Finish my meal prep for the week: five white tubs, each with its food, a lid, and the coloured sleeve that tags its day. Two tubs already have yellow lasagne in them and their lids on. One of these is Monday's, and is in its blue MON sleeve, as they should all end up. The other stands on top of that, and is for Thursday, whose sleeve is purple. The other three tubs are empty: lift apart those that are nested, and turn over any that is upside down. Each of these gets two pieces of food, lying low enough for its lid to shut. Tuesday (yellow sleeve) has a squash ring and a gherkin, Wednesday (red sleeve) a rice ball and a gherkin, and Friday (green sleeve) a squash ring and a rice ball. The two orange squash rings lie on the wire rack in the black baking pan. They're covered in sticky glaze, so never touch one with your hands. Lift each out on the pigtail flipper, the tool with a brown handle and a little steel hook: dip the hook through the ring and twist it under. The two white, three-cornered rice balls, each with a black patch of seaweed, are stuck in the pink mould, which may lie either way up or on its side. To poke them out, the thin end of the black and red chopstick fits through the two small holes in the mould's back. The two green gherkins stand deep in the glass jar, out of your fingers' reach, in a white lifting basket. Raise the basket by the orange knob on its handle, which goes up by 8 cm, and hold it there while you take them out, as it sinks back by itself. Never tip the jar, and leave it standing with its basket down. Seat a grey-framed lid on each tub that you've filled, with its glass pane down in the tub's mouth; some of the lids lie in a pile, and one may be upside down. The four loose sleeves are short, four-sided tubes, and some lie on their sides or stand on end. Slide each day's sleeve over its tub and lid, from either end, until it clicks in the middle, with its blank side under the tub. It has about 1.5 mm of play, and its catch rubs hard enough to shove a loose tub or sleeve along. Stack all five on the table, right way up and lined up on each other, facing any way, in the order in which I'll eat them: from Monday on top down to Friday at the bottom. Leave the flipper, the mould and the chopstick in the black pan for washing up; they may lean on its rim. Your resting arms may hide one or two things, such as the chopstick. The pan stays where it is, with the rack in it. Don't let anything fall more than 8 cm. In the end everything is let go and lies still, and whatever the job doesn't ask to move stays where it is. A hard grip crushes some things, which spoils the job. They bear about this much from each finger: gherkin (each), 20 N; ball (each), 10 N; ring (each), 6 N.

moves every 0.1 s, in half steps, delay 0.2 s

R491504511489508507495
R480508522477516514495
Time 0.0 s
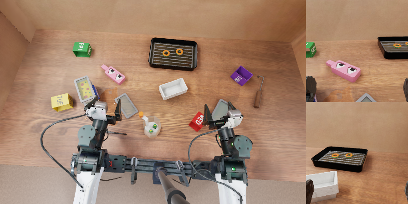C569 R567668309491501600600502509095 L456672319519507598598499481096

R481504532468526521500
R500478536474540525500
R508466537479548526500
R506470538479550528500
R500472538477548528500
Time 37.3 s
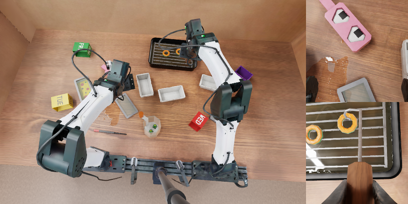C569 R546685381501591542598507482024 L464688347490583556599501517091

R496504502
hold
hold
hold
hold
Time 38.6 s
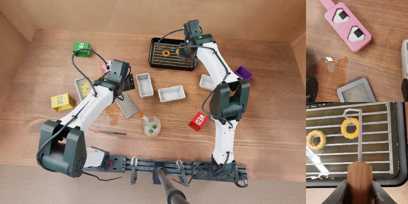C569 R545688383501590544598508481024 L464688347490583556599501517091

R500536484492500499490
R501528486494500499490
R501522488
R501522488
R503522486494500499490
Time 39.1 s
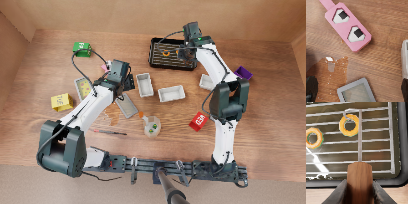C569 R545690383501590544598509481024 L464688347490582556599501517091

R503522486494500499490
R501516490
R501506494
hold
hold
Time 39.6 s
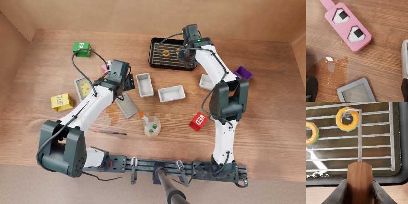C569 R545693381501591542598507481024 L464688347490582556599501517091

hold
R500496502
R500496500
R500496502
R500496500
R500496500
R500496500
R500496500
R500498498503492488490
R500502498504484476490
R502502496502478464490
R504498498504474457490
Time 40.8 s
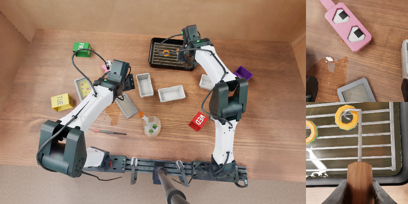C569 R544694381503591542598505483024 L464688347490582556599501517091

R508500499505474453490
R512502497505476449490
R514502495503476447490
R514498497503476447490
R514496499505478447490
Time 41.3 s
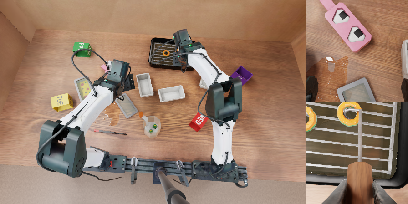C569 R542696380518587546598480499024 L464688347490582556599501517091

R514498497503478447490
R514500495503480445490
R514498495505480445490
R514502495505482445490
R513502491504482443490
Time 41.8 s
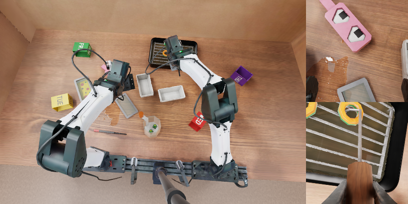C569 R541698380534578553588454512024 L464688347490582556599501517091

R520490494501486450490
R528484495495488454490
R534478501496492462490
R536480502496492464490
R534478503495492466490
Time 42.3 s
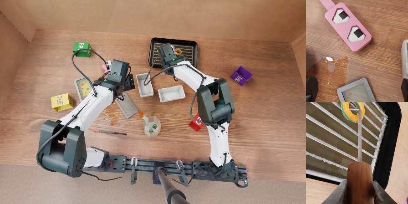C569 R542699379546567558572433520024 L464688347490582556599501517091

R535472505493492467490
R535466509493492467490
R533462511493492467490
R523458512495492466490
R515452513496490464490
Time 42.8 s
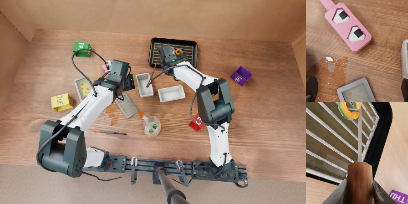C569 R545698379552562559558424529024 L464688347490582556599501517091

R514448517498490464490
R514444519500490462490
R510442519502490462490
R506444516500488462490
R505454510499492470490
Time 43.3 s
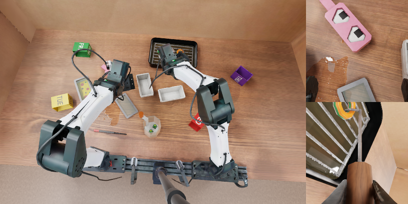C569 R547694381558554561540416535024 L464688347490582556599501517091

R508464503498496478490
R510470501501500486490
R508472503503502492490
R508474503503502494490
R506474503503502494490
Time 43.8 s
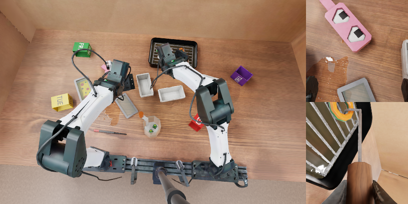C569 R547691381560549563530413539024 L464688347490582556599501517091

R506476503504502496490
R504478504
R502480504
R500482504
R498482504
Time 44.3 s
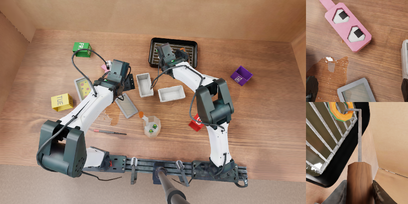C569 R548690381562547563527412539024 L464688347490582556599501517091

R498484504
R500490502
hold
hold
hold
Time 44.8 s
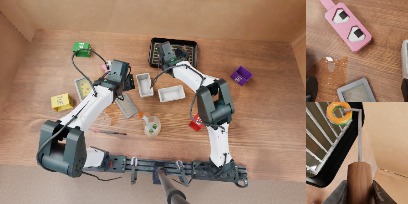C569 R547688382562546564528411537024 L464688347490582556599501517091

hold
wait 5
R498486500500498496490
R498470502499496492490
R498454504499496488490
R497440506500494484490
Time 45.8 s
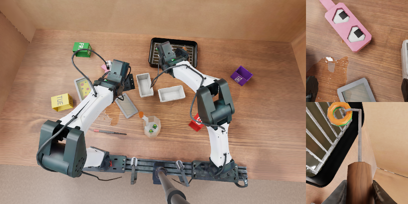C569 R548687382562546563526411538024 L464688347490582556599501517091

R501420492499498488490
R508408477495500492490
R516406456498504498490
R521410446500508504490
R528434435501510506490
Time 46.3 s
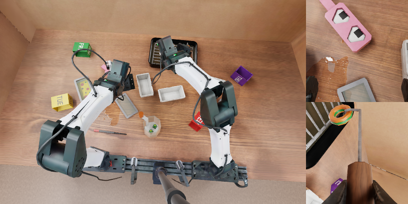C569 R550674378565546561519413545024 L464688347490582556599501517091

R530458435503510506490
R525484445501510506490
R530510437494510503490
R531526431490510501490
R528530437490508501490
